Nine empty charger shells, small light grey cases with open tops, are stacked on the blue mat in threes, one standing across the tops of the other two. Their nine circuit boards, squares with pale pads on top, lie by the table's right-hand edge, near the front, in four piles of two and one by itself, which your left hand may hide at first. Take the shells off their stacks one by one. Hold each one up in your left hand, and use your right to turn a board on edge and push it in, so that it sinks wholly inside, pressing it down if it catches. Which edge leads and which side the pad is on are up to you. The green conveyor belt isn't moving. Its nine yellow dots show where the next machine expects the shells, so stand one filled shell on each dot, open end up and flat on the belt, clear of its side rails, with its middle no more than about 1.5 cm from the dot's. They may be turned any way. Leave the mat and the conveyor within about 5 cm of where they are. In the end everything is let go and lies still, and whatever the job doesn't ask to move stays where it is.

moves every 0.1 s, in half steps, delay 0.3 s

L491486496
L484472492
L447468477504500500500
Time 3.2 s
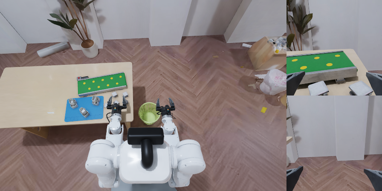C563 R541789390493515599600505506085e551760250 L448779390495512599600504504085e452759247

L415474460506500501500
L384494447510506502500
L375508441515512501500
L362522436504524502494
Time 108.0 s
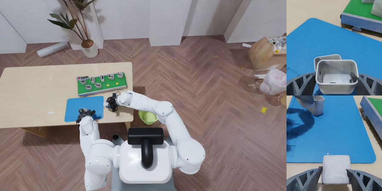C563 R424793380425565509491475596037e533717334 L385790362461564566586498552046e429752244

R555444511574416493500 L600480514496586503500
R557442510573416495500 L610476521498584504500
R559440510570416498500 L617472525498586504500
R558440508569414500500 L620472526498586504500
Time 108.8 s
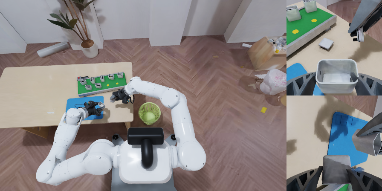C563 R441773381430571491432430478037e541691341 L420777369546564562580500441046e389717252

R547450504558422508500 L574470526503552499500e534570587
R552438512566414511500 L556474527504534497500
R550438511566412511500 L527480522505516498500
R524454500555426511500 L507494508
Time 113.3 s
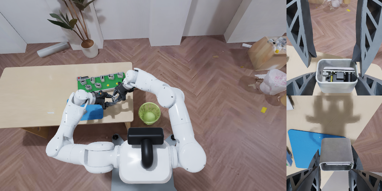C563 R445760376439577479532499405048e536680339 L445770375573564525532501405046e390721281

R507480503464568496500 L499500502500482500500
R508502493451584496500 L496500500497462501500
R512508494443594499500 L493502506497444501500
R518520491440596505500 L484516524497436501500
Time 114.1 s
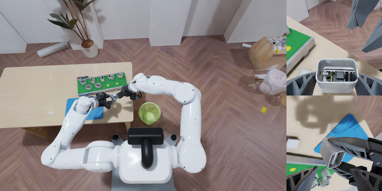C563 R452756380431572503445450433048e557676340 L441771382552565555572501431046e390722271

R524534491441592525500 L454528624502446496500
R525536494442592530500 L450532623501466498500
R521534492442592534500 L455534618501484498500
R523538493444592540500 L454536591500492500500
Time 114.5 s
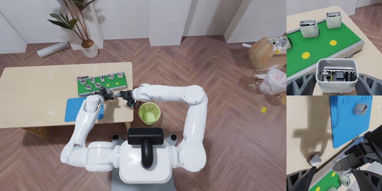C563 R457763381430568524432427509053e568685340 L431779403520565573596501473046e402740278

R523536493446590543500 L472536564
R523538493449590547500 L485532533
R522536495452590550500 L494522513
R522540491454588555505e492640428 L499512502500500500515
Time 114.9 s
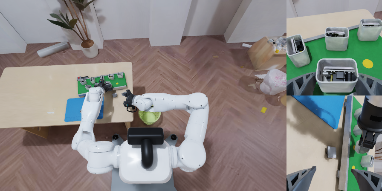C563 R463769383436563544481432571053e575704337 L423787423512564576599500484046e411742295

R523540493456588559505e477628418 L499504502500500500515
R517534493465576554500 L499500502500500500510
R514532493470566550500
R510524494480542533500
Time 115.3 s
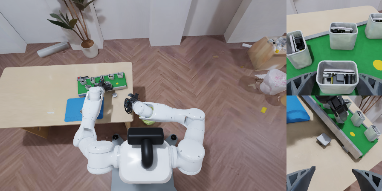C563 R469776384449558563554465576056e576731325 L421791426512564576599500485055e413742298

R504514495490520517500
R501504498497508507500
hold
hold
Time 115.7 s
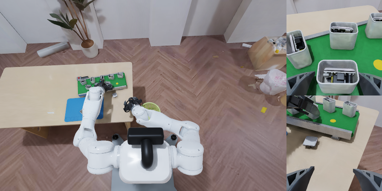C563 R471780383459557571585496552057e571746313 L421791426512565575599500485060e413742298

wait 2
R495502502 L496490489
R489502504 L492480479
R467506513496500498500 L474466443
R447510523495500496500 L462456413
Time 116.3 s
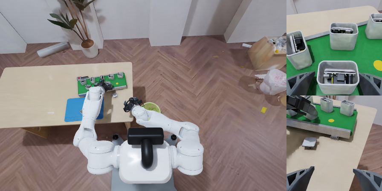C563 R471781383460556572587499549057e570747312 L421791426512564576599500485060e412742297

R426512534495500496500 L447478393499496502500
R415514539495500496500 L443502387499492502500
R410524539495498497500 L439518382499474502500
R413534538495498497500 L436516383499456502500
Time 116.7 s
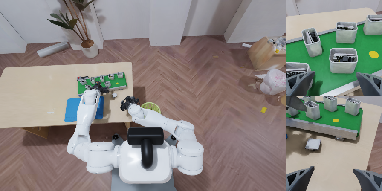C563 R464783387461559571587499549057e561747314 L416784414512564576599499485060e406742285

R438542533495500496500 L444520380499442497500
R453542524 L442518379499434497500e577546404
R478526514 L444516380499430497505e589540420
R491508505 L442512384500430500505
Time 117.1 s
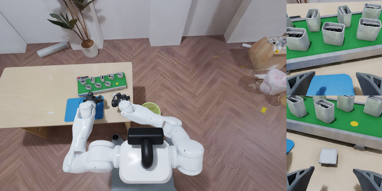C563 R448788393461562568587500549057e544744319 L404785394497564577600501504060e405743266

R498498504 L453512402501438498500
R498496504 L460510417501448498500
R498496504 L476504449501468498500
L488502474500484500500
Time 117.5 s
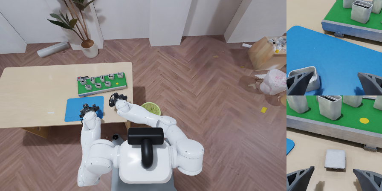C563 R442794396462564567587500549057e536741319 L390788368456564563583501556064e425753249

L494498490502494501500e498498495
L497498496e492496494
hold
hold
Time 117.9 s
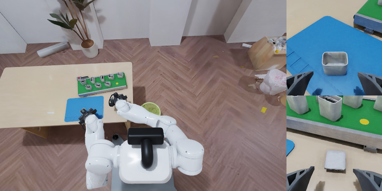C563 R442794396462563567587500549057e536741319 L385790358445564553569500572064e434756247

hold
R499504502 L497504501
R497508505 L494508504
R491520518 L482526516
R485532526 L470538530500502500500
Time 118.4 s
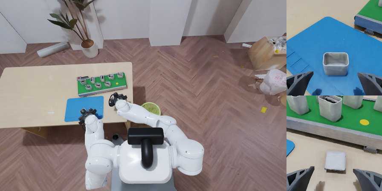C563 R442794396462563567587500549057e535740319 L385789358445564553569500572064e433756247

R485540531 L465546532
R487540532 L465546532
R493526523499500497494 L476532522499500502494
R498514513499500497494 L485516513500500500494
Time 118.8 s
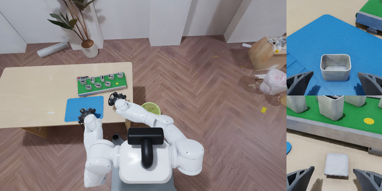C563 R439798400461563567587500550057e530738319 L381795362445564554570499572064e431756250

R499504506501500498487 L495506506500500500487
R500502500500500500487 L496500503500500500487
R500500500500500500487 L499498502500500500487
R500500500500502500487 L499500502500500500487
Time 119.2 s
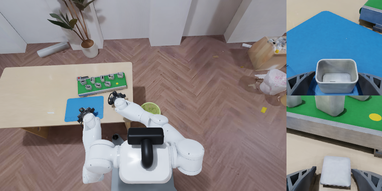C563 R438803404462564567587500550053e523734319 L377801366445564554570500571060e428756254

R500502500500502500487 L499500502500500500487
R500502500500500500487 L499500502500500500494
R503502499500500500494 L500500500500500500494
R503500499500500500494 L500500500500500500494
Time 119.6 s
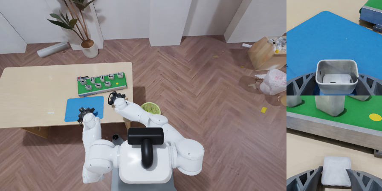C563 R438803404462564567587499550037e522734319 L377801366445564554570500571046e428756254

R501502498500500500494 L500500500500500500504
R499502497498500499504
hold
hold
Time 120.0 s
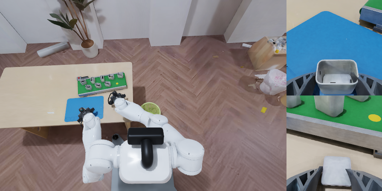C563 R438803404462563567587499550037e522734319 L377801366445564554570500571046e428756254

hold
hold
R501486498501496498500 L502488501
R501470498503492495500 L506476501
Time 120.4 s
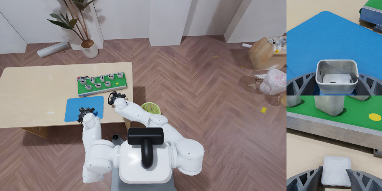C563 R438803404462564567587499550037e523734319 L377801366445564554570500571046e428756254

R508432497513468482500 L531436506506500505500
R512402493519448469500 L555408511511500510500
R522408495531428457500 L588414515517506515500
R521428492538414452500 L605434517522512519500
R533450491544410450500 L618460517513538510500
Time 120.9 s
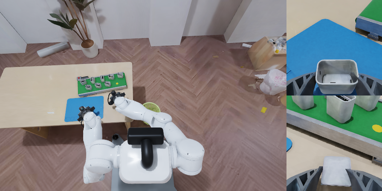C563 R439795402458566563577489563037e531733324 L380792367443561555570501572046e429756253

R535452492546410451500 L618472517505560503500
R534458490548408454500 L611474513494580499500
R531456490551408458500 L613476509484592497500
R536460490552410461500 L604468510478594500500e378418515
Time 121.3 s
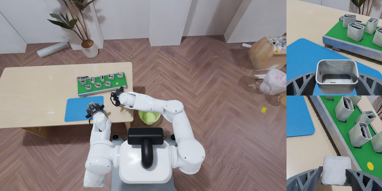C563 R442783399446566552528456586037e546720336 L399780371446549568578499562046e431756248

R534458490552408465500 L604470510474594503500e374410560
R534460490555408469500 L595468514484594506500
R533460491555408473500 L583470517495594506500
R533460487555408477500 L555486511497592505500
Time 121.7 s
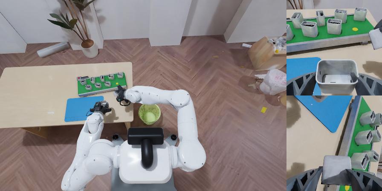C563 R447774394435569532451430551037e553696342 L427775374506560580600499493047e407738246

R533460491556408480500e491436491 L528492507500592504500
R531460490557408483500e486446491 L502498505500582504500
R531460490558408485500 L491496509501572503500
R530462488555406491500 L493492514502544501500
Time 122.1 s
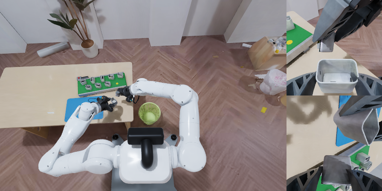C563 R452767391431571516427433486037e554683342 L444770375550563559577499436047e388719262

R530462488555406495500 L497490516503520499500
R525462490555406500500 L501496507503510499500
R519462487555406502500 L501500503
R499474484545422504500
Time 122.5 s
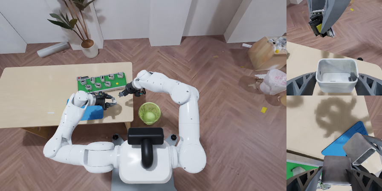C563 R458759386433574495466463414037e551674340 L445770375571565526535500406047e389719280

R478482481536438504500
R454498476521464503500
R440508476508486502500
R440514476502494501500
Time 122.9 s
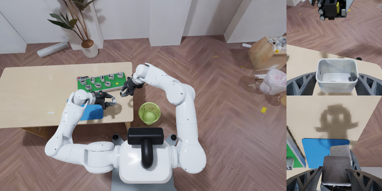C563 R459752382438576482526498403037e545672339 L445770375572565525532500405047e389720282

R448512480
R468508489
R483504494
R495500502
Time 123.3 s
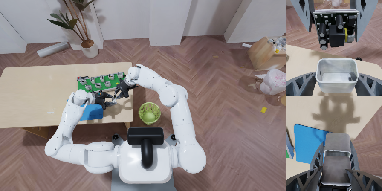C563 R448753377439577479537505407037e537674338 L445770375572565525532500405047e389720282

hold
hold
hold
hold
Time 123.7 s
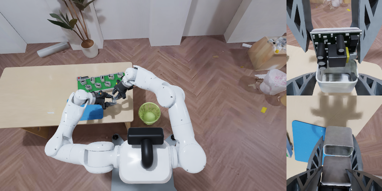C563 R445754376439577479538505407037e534675338 L445770375572565525532500405047e389720282

R501502498500506500500
R502502496500510500500
R504512497499506497500
R502520501
R500528500
R500530500
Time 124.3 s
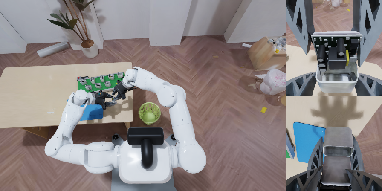C563 R445755376439577482534504406037e535674338 L445770375572564524532500405047e389720282

R502522501
R502514501e509510504
R501506503e511506505
hold
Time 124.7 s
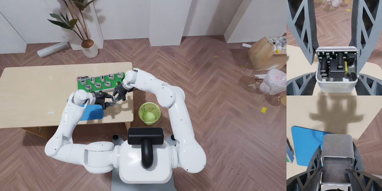C563 R445759376439577481533504406037e534676338 L445770375572564524532500405047e389720282

R503498504
R503500504
hold
hold
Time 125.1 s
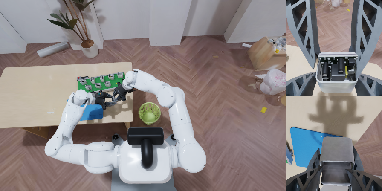C563 R445760375439577481533504406037e535678338 L445770375572564525532500405047e389720282

hold
R502500501502502501514
R502500501502502501513
R501498498500500500509
R502494501
R516472503496506500500
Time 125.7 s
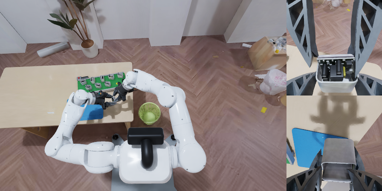C563 R445761376439577483533505406044e536678339 L445770375572564525532500405047e389720282

R532452507492514498500
R539466506479542497500 L499504515500490500500
R537490498465566494500 L499508530500480500500
R544512483452582495500 L499518566498454499500
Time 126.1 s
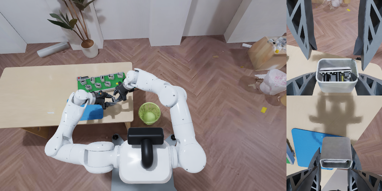C563 R446759376439577482531503405049e537676339 L445770375572564524532500405047e389720282

R545514484446592497500 L497528598498432499500
R550518479440594500500 L499534613501422498500
R548516479441594503500 L501534623501416498500
R549520477440596505500 L502536625501414498500
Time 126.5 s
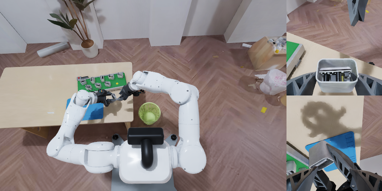C563 R455756377435576495478475406049e552670338 L443772386563565542555500417047e392724282

R546518478440596509505 L505532629502416496500
R548520479440594514506 L502534616502424496500
R550520479441594516500 L504538604502432496500
R549522477442594519500 L503538568499456497500
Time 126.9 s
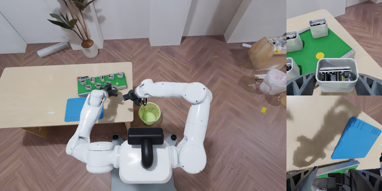C563 R465759376434574511428442462049e568671337 L441781412526565571594501465047e409742288

R547522476442592523500 L507532537499478497500
R546522473442592528500 L493522514500490500500
R547520476443594531500 L500516504
R543520474446592534500 L499506502500500500515
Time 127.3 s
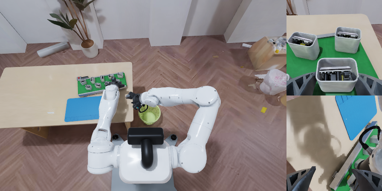C563 R474762375437573527439432540054e581678335 L441788429496564577600500505047e434752301

R543520474449592538500 L501502503500500500515e488494503
R542522473449590542500 L501500503500500500510e487494505
R542522473450590545500e532598451
R538520476459580540505e522576458
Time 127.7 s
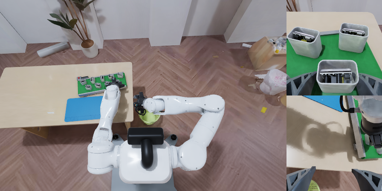C563 R484765373444571543503450587054e592695330 L441791430495564576600499507055e436752302

R531514477467568537505
R518510482479542525500
R507506486490520513500
R498500490495506506500
